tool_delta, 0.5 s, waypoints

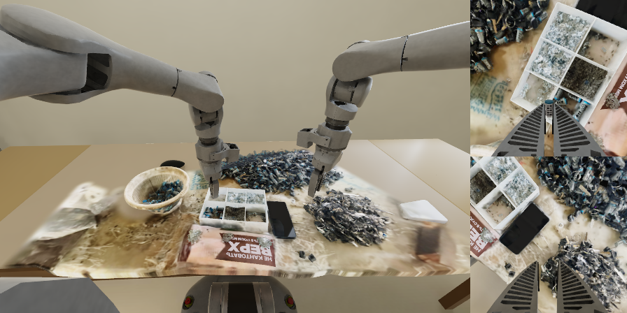R 274 450 481, 0 100 0, 71 0 71, 34. L -78 512 524, -1 100 7, 38 6 -92, 13. Base. Camera 598, 0 55 84, 100 0 0

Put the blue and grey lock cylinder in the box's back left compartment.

R501500499500500500501 L519466547502501500495 B500500500
